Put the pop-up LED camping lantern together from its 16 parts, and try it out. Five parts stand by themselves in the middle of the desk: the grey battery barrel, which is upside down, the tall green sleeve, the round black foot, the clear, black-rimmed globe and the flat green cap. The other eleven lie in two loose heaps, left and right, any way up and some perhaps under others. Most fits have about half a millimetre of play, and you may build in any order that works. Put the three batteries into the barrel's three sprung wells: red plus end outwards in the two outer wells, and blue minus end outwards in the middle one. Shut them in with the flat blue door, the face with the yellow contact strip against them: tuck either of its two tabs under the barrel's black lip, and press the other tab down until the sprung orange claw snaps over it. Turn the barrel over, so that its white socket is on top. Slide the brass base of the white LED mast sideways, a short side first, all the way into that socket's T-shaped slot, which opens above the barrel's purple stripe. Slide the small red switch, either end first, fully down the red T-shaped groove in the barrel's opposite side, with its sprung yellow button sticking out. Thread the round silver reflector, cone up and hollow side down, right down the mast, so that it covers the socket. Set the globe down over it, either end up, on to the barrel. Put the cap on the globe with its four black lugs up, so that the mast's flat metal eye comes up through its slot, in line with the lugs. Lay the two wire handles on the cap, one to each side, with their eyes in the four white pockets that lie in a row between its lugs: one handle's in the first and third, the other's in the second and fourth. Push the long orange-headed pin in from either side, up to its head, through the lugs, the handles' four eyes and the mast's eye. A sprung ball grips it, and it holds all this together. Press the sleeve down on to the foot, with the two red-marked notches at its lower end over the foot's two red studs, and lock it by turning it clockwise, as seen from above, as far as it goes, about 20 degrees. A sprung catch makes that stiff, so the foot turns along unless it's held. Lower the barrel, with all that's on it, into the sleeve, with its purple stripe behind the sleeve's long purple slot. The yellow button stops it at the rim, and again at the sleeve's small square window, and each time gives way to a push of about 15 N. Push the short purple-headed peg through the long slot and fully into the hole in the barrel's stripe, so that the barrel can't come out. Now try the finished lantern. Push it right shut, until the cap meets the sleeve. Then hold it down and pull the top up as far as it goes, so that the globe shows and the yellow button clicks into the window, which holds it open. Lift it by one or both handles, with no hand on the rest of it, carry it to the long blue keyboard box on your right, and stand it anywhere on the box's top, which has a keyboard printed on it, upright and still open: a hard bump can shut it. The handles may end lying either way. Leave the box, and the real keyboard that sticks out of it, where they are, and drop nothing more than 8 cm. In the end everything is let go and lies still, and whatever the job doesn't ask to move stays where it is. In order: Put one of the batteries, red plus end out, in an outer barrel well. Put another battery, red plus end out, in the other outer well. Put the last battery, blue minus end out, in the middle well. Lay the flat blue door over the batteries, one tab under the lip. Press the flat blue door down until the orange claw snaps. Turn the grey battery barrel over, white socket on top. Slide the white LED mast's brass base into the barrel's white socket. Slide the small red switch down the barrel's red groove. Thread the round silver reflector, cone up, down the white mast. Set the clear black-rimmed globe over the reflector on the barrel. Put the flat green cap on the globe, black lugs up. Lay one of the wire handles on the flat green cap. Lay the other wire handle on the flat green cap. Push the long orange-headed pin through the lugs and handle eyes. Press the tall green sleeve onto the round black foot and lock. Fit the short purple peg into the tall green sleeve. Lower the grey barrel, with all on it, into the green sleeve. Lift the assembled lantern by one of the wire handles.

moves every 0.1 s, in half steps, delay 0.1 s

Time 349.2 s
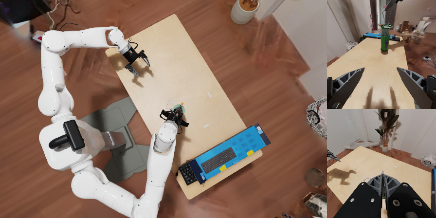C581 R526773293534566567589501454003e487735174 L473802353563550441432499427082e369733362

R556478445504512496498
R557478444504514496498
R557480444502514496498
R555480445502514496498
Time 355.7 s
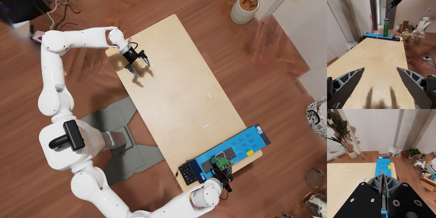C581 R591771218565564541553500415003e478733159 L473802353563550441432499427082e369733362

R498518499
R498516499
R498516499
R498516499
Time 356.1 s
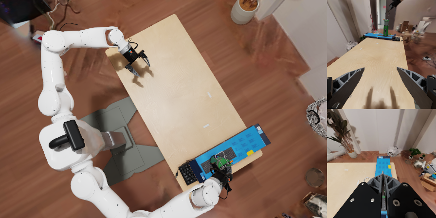C581 R591773219565564541553500415003e478733159 L473802353563550441432499427082e369733362

R496516498
R496514498
R498512499
R498510499
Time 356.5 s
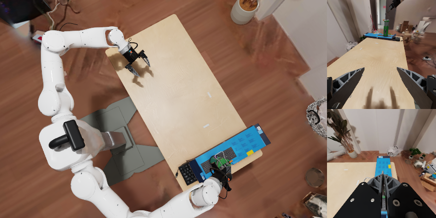C581 R591774219565564541553500415003e478734159 L473802353563550441432499427082e369733362

R498510499
R498508499
R498508499
R498508499
R498506499
R498504499
hold
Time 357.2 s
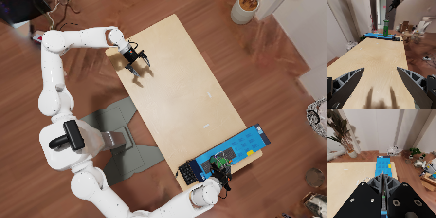C581 R590775219565564541553500415003e478734159 L473802353563550441432499427082e369733362

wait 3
R498500499500500500508
R498496499
R504498491
R511498483
R519502471
R523506467
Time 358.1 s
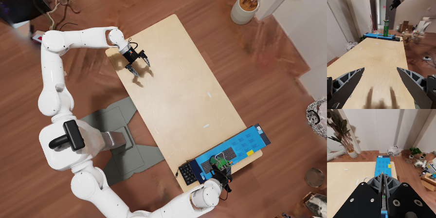C581 R591775217564564541553501415004e478734159 L473802353563550441432499427082e369733362

R527518460
R528528458
R523540458
R518546464496502503508
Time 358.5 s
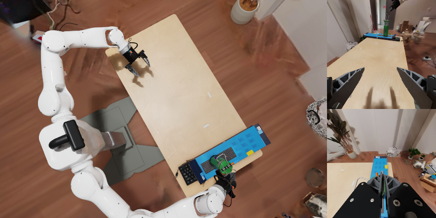C581 R597777210565563542553501415004e479734161 L473802353563550441432499427082e369733362

R512532477
R508530484
R506532487
R505536485
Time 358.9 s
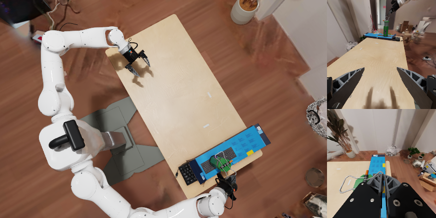C581 R599782206565564541553500415004e481735163 L473802353563550441432499427082e369733362

R503524490
R501520494
R501520494
R501524494
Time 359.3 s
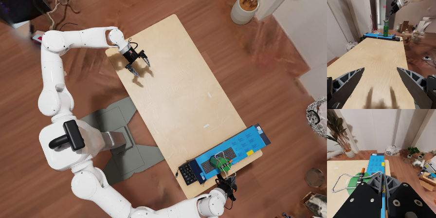C581 R600786204565564541553500415004e481737164 L473802353563550441432499427082e369733362

R501522494
R500522496
R499522497
R499518497
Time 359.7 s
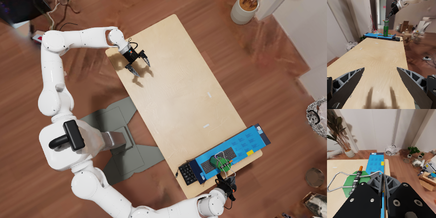C581 R600789204565564541553500415004e482737164 L473802353563550441432499427082e369733362

R498512499
R498508499
R498508499
R498508499
R498508499
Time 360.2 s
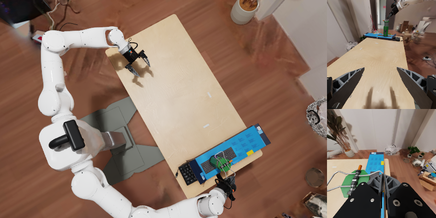C581 R600790203565564540553500415004e482738164 L473802353563550441432499427082e369733362

R498506499
hold
hold
hold
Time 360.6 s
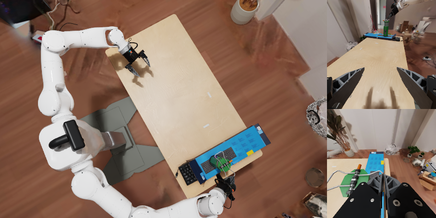C581 R600791203565564540553500415004e482738164 L473802353563550441432499427082e369733362

hold
R500500500500500500514
R500500500500500500512
R500500500500500500508
hold
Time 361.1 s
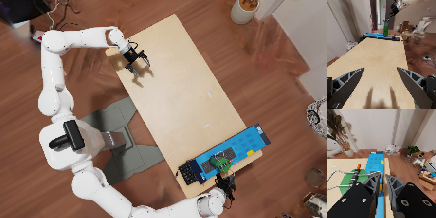C581 R600791203565565540553500415015e481738164 L473802353563550441432499427082e369733362

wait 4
R487470491
R472440484
R464422473
R458426472
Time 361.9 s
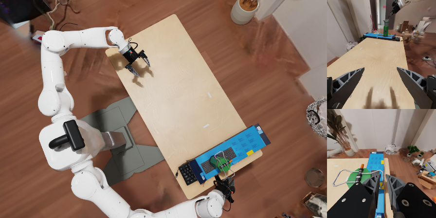C581 R596784201564565540553500415015e478736160 L473802353563550441432499427082e369733362

R454430470
R454428470
R473454482
R492480494
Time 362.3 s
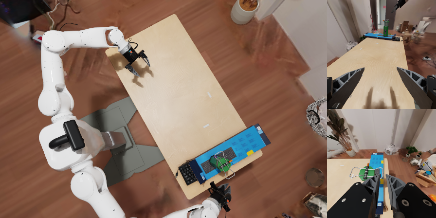C581 R588772196565565540552500415015e471734151 L473802353563550441432499427082e369733362

hold
hold
hold
hold
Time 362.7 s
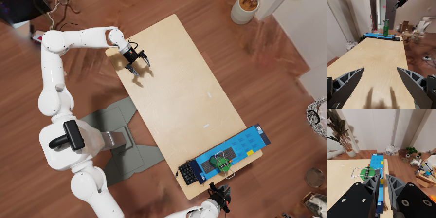C581 R587771195565565540553500415015e470734150 L473802353563550441432499427082e369733362

hold
hold
hold
hold
